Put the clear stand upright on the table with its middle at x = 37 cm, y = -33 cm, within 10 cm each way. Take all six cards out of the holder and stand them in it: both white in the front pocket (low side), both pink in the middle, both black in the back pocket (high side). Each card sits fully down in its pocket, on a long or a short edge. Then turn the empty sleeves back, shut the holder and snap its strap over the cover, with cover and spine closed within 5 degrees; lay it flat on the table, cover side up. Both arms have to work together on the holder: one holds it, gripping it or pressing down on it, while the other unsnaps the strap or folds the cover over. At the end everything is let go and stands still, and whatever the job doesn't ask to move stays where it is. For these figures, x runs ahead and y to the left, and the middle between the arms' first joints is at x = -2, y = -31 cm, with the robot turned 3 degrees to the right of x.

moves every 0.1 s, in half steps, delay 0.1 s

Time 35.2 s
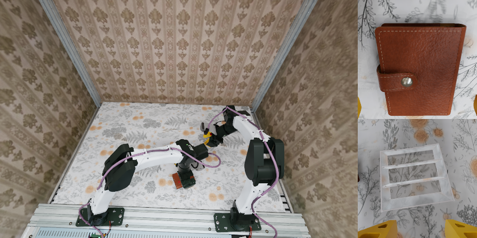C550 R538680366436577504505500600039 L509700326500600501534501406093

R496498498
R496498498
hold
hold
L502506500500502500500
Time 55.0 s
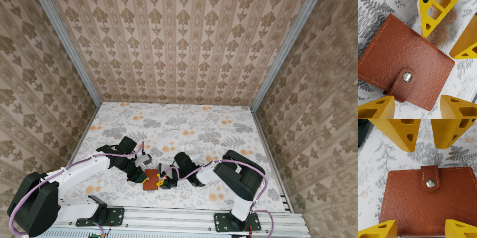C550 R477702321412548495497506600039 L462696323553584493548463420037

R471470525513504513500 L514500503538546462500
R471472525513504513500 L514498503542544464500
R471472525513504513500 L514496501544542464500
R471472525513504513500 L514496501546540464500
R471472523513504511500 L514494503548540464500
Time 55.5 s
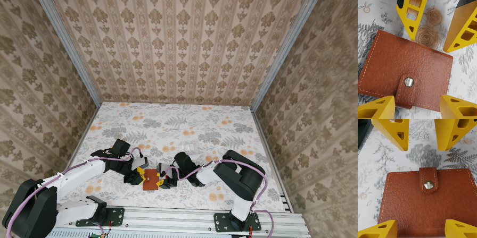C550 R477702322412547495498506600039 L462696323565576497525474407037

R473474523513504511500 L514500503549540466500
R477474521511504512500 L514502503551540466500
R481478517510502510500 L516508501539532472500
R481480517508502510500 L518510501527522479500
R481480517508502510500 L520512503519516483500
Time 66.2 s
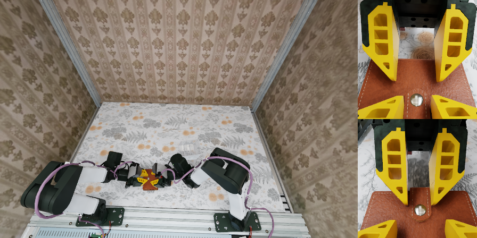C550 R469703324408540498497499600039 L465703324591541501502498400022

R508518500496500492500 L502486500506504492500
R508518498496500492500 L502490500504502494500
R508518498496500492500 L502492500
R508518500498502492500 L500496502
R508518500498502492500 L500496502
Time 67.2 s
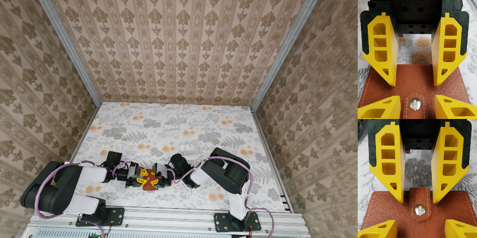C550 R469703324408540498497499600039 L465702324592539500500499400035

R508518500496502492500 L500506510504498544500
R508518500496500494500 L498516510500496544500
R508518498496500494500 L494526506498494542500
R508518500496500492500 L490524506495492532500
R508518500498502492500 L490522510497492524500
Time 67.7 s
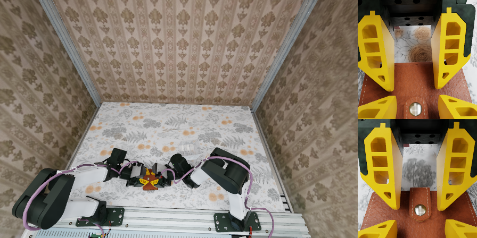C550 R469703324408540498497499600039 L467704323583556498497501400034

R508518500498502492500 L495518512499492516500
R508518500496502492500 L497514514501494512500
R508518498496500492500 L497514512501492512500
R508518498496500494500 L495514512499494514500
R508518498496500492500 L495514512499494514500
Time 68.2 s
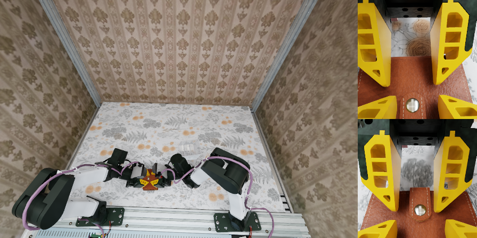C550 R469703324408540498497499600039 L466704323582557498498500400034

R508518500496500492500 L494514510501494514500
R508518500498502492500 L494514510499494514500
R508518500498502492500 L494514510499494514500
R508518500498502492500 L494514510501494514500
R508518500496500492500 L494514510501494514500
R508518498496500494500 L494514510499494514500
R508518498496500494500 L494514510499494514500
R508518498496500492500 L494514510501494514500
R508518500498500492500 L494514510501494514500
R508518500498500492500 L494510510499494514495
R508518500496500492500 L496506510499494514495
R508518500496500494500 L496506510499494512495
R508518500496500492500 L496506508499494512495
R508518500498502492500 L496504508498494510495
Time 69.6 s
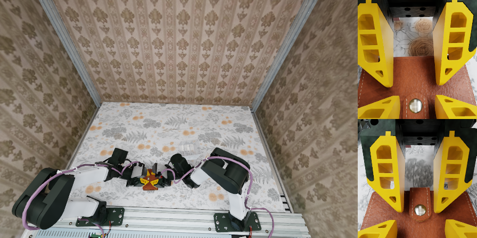C550 R469703324408540498497499600039 L466704324582558499498501400027

R508518500498502492500 L496504508498494510495
R508518500496500492500 L496504506498494510495
R508518498496500494500 L496504506498494510495
R508518498496500494500 L496504506498494510495
R508518500496500492500 L496504506498496510495
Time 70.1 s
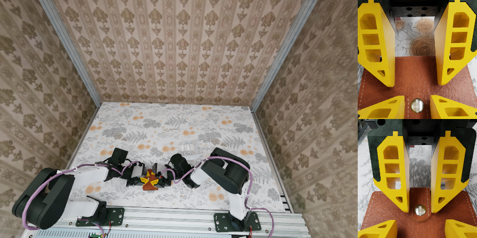C550 R469703324408540498497499600039 L466704324582558500499501400021

R508518500498500492500 L496504506498496510495
R508518500498502492500 L496504506498496510495
R508518500498502492500 L496504506498496510508
R508518500496500494500 L496504506498496510500
R508518498496500494500 L496504506498496508500
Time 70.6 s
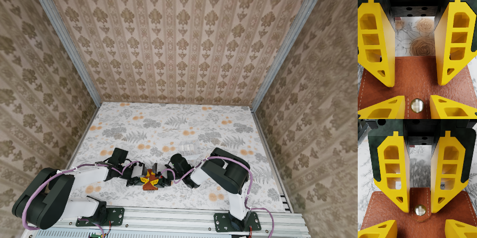C550 R469703324408540498497499600039 L466704324581558499498501400020

R508518498496500494500 L496504506500496508500
R508518500496500492500 L496504506500496506500
R508518500496502492500 L496504506500496506500
R508518500498502492500 L496504506500496504500
R508518500498502492500 L496504506502496504500
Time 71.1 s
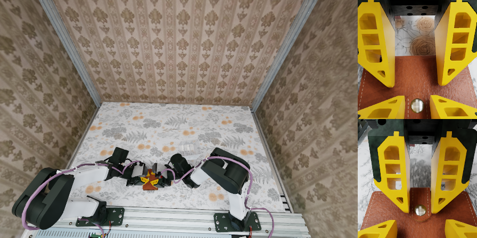C550 R469703324408540498497499600039 L466704324580560499499500400020

R508518498496500494500 L494498504501496488500
R508518498496500494500 L492492504501496472500
R508518498496500494500 L490488500500496458500
R508518498496500492500 L490484498502500448500
R508518498496500492500 L494486498504500460500
R508518498496500492500 L498490498505502474500
R508518498496500492500 L500494498507502486500
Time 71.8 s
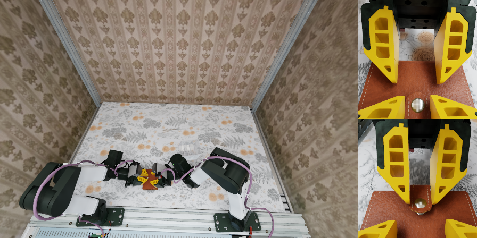C550 R469703324408540498497499600039 L465703324591542500501497400020

R508518498496500492500 L500494498508502490500
R508518498498502492500 L500494498506502490500
R508514500498502494500 L498494498506502492500
R508514498 L498494498506502492500
R508514498 L500494498506502492500
R508514498 L500494498506502492500
R508514498498500494500 L500494498506502492500
R508514498498500494500 L500494498506502492500
R508514498498500494500 L500494498506502492500
R508514498 L500494498506502492500
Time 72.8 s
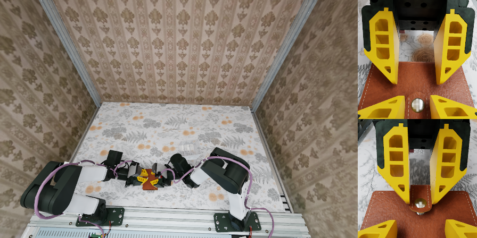C550 R469703324408540498497499600039 L465703324591540500501498400020

R508514498 L500494498506502492500
R508514498 L500496498504502494500
R508514498 L502496498
R508514498 L502496498
R508514498 L502496500
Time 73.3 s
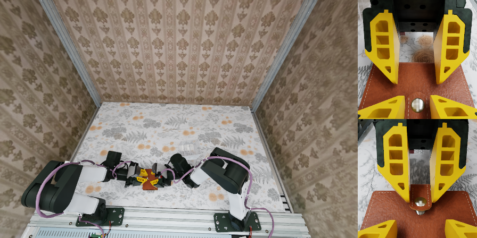C550 R469703324408540498497499600039 L465702324592538501501499400020

R506514496 L502496500
R506514496 L492490498
R506514496 L484486499
R508514498496500494500 L476484499
R508514498496502494500 L470486501
R510514496496502496500 L468492499498500504500
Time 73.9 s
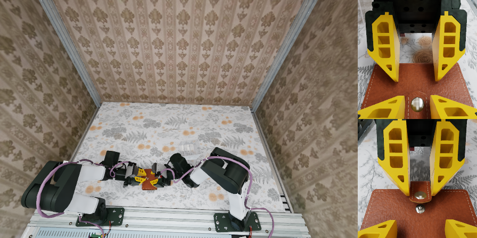C550 R469703324408540498497499600039 L462701325593536501501501400021

R508514494 L466496498498502506500
R510514496 L468504497498502510500
R510514494 L468512497497502512500
R510514496 L468518497497502516500
R510514494 L468524497497502518500
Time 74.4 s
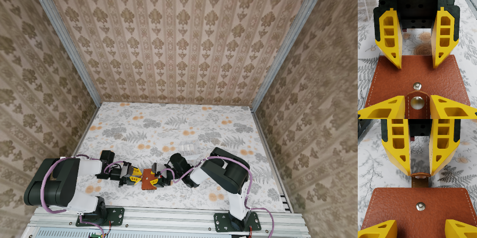C550 R469703324408540498497498600039 L457700325594535502501502400021

R510514494 L470526497497502520500
R508514494 L476526497497502520500
R510514494 L476528497495504522500
R510514494 L476530497495504524500
R510514494 L472534497493504526500
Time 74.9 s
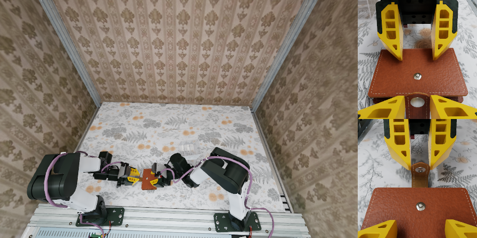C550 R469703324408540498497498600039 L455701325594535502502503400021

R508514494 L470534497495502526500
R510514494 L474534497495504526500
R510514494 L476532497495504526500
R510514494 L480530497495504526500
R508514494 L482528497495504524500
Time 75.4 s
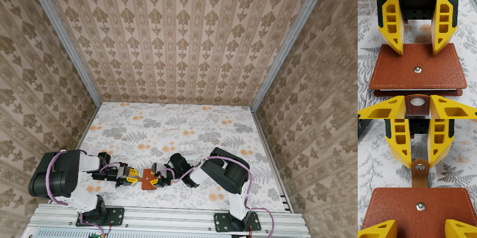C550 R469703324408540498497498600039 L453702325593536503502503400021

R510514494 L482528497495504524500
R510514496 L484528497495504524500
R510514496 L484526497495504524500
R508514494 L484526499495504522500
R508514494 L484526497495504522500
R508514494 L484526497495504522500
R510514494 L484526499495506522500
R508514494 L486524499495506522500
R508514494 L486524497495504522500
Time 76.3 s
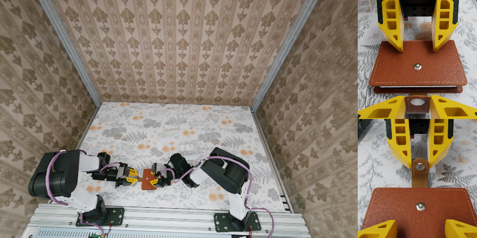C550 R469703324408540498497498600039 L453702325593537503502503400020

R510514494 L486524499495504522500
R510514496 L486524499495504522500
R510514496496500496500 L486524499495504522500
R508514494496500496500 L486524499495504522500
R508514492496500496500 L486524499495504522500
R508514492496500496500 L486524499495504520500
R508514494496500496500 L488522499497504520500
R508514494496500496500 L488522499497504518500
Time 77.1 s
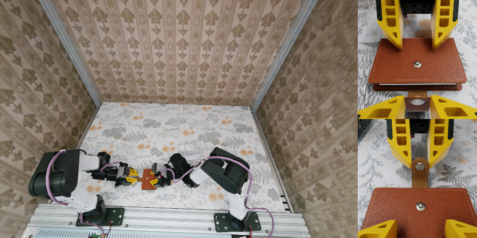C550 R469703324408540498497498600039 L452703325592539502502501400020

R508514494496500496500 L488522499499504516500
R508514494496500496500 L490520498499502516500
R508514494 L490520498499502514500
R508514494 L490518498499502514500
R508512494496500496500 L492518498499502512500
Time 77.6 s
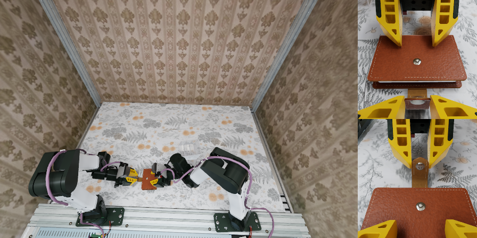C550 R469703324408540498497498600039 L452703325591541501501501400020

R508512494496500496500 L492518498499502512500
R508512494496500496500 L492518498499502512500
R508512492496500496500 L492516498499502512500
R508512492496500496500 L492516498499502512500
R508514492496500496500 L492516498499502512500
R508514494496500494500 L492516498498502510500
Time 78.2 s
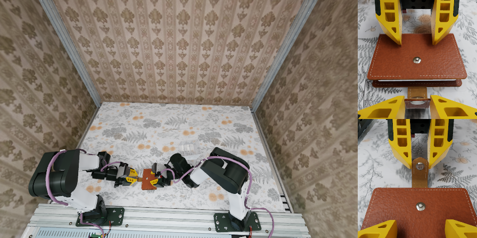C550 R469703324408540498497498600039 L452704325591542501501501400020

R508512494496500494500 L492516498498502510500
R508512494496500494500 L492516498498502510500
R508512494496500494500 L492516498498502510500
R508514494496500494500 L492516498498502510500
R508514494496500494500 L492516498498502510500
R508512494496500494500 L494514498498502510500
R508514494496500494500 L494514498498502510500
R508514494496500494500 L494514498500502510500
R508514494496500494500 L494514498500502510500
R508512494496500494500 L494514498500502510500
R508512496496500494500 L494514498500502510500
R508514496496500494500 L494514498500502508500
R508514494496500494500 L494514498500502508500
R508514494496500494500 L494514498500502508500
R508514494496500494500 L494514498500502508500
R508512494496500494500 L494512498500502508500
R508514494496500494500 L494512498500502508500
R508514494496500494500 L494512498500502508500
R508512494496500494500 L494512498500502508500
R508514494496500494500 L494512498500502508500
R508514494496500494500 L494512498500502508500
R508512494496500494500 L496512498500502508500
R508514494496500494500 L496512498500502508500
R508514494496500494500 L496512498500502508500
R508508496496500494500 L496512498500502508514
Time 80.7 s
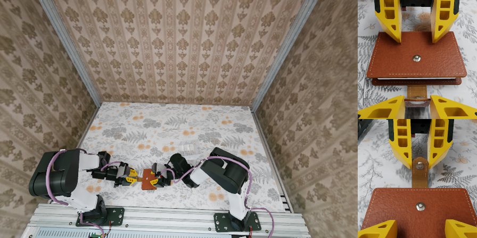C550 R469703324408540498497498600039 L451704325590543501501500400020

R506502496496500494500 L496512498502502508509
R504496498496500494500
R502490498496500494500 L508490496498498492500
R500486500496500494500 L512482493495498486500
R500486498 L514480491495498484520
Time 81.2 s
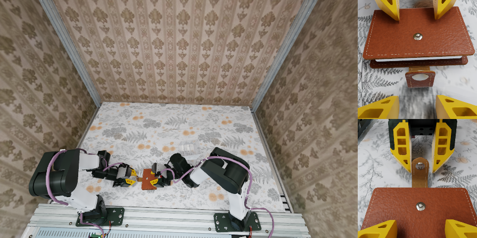C550 R469703324409541498497499600039 L449708325585553500498503400030

R500486500 L514478491493496482520
R500486500 L514478491493496482512
R502486500 L516478491493496482500
R502486500 L516478491493496482500
R502486500 L516478491493498482500
R500486500 L516478491493498482500
R500486500 L516478491493498482500
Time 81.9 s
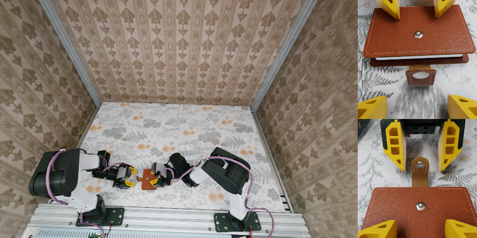C550 R469703324409542497497500600039 L449709325585553500498503400050

R500486500 L516476491495496482500
R500486500 L516476491495496482500
R500486500 L516476491495498482500
R498486502 L516476491495498482500
R498486502 L516476489495498482500
R498486502 L516476489493496482500
R498486500 L516476489493496482500
R498486500 L516476489493496482500
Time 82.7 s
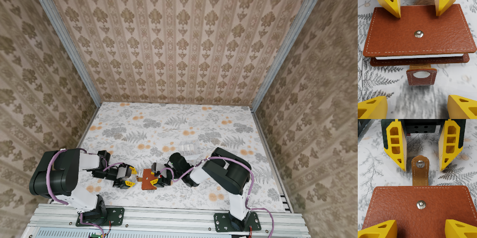C550 R469703324410542497497500600039 L449709325585553500498503400050

R498486502 L516476489495498482500
R498486502 L516476489495498482500
R498486502 L516476489495498482500
R498480502 L518452489493496482500
R496472502 L520428491493496482500
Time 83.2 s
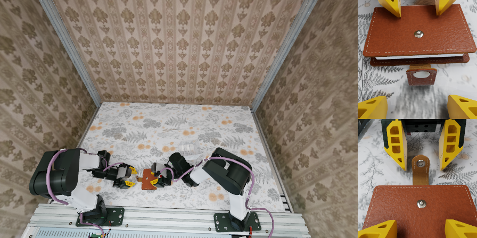C550 R469703324410543497497500600039 L449709325585553500498503400050

R502464500 L522420493485490487500
R506458502 L524426495474482491500
R530448503502500508500 L532442489460474494500
R552438502504500510500 L533454484450468496500
R570434505507500512500 L529464487448468500500
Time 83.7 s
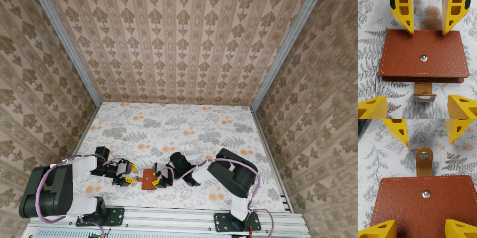C550 R473703323413548497498504600039 L451699326584554504506498400050

R572426507509496518500 L524476489450468502500
R554416510515492523500 L518484493456472502500
R552416508517488521523 L516484497462472502500
R554422506519486517523 L516482501466474502500
R556428505519486513512 L518480503470476501500
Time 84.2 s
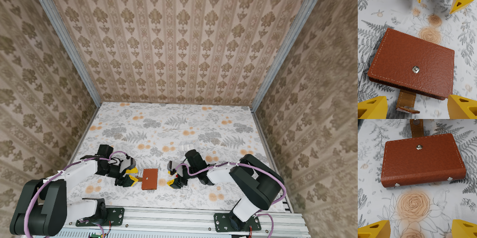C550 R492701324416553498504509600056 L454697324580559502523472407050

R562436503518486509531 L518478505472476503500
R564444499518486505531 L518476509476476503500
R560448499516486503516 L519474511478478503500
R536450500518484507500 L515476511484482499500
R506450506519484513500 L516478509480480501500
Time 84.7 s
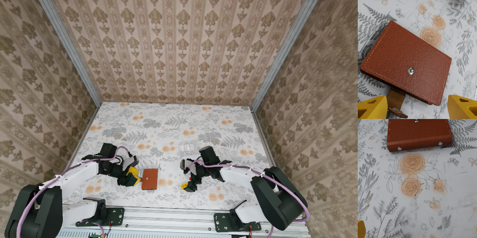C550 R510699322421562497504510599092 L455697324576565501539457418050

R485442515521486519500 L518478507474476503500
R475434527525490523500 L522478507468470503500
R472432535527492525500 L522476507466464504500
R470430539527494527500 L520480505466460502500
R468428541529494527500 L520480507466458502500
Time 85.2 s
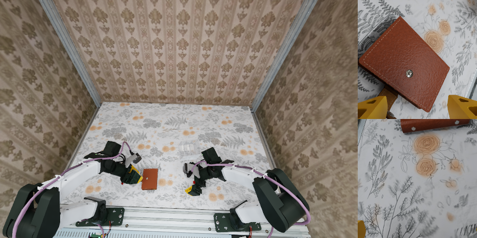C550 R512701319423564492500513599092 L457697323571570500553446434050

R468428541529496527500 L520482509466458502500
R468428543529496527500 L522484509466458502500
R468428543529496527500 L522488507466458502500
R468430541527496527500 L522492505464458502500
R468430541527496527500 L520496501462458502500
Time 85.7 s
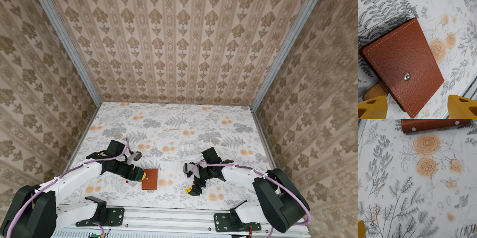C550 R512701319423564492500513599092 L459696325566575503571439464050

R468430541527496527500 L520500497460458502500
R468430543527496527500 L516506493460460502500
R468428541527496527500 L512510491460462502500
R472436539527496525500 L507518488468472501500
R476444535525496523500 L503524484474484501500
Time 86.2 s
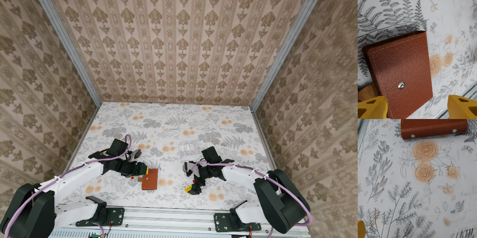C550 R511699320422562492499511599092 L461696327564576506577436492050

R476448535523496521500 L499530480482492501500
R476448535523498521500 L497532478484498501500
R476448535523498521500 L497530476486500501500
R476448535523496521500 L497530474486500503500
R476448535523496521500 L497530474486500503500
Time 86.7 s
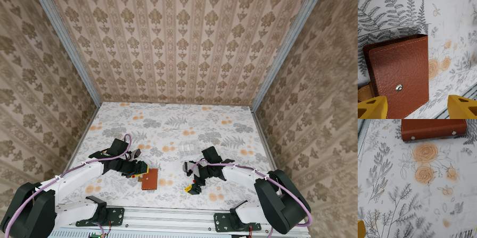C550 R511698320422562492499511599092 L462696327564576507577436496050

R476448535525498521500 L497530474486500503500
R478450535523498519500 L497530474486500503500
R477450533523498519500 L497530474486502503500
R477452533523498519500 L497530474488502503500
R477452533523498519500 L497530474486502503500
R477452533523498519500 L497530474486502503500
R477452533523498519500 L497530474486502503500
R478452535523498519500 L497530474486500503500
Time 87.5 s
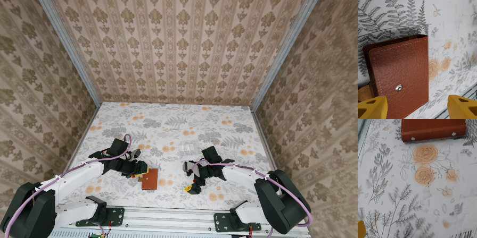C550 R511698320421561492499511599092 L462696327564576507577436497050

R477454533523498519500 L497530474486502503500
R481462529519498515500 L497530474486502503500
R485472523515498513500 L497530474488502503500
R487474523515498511500 L497530474486502503500
R487476523515500511500 L497530474486502503500
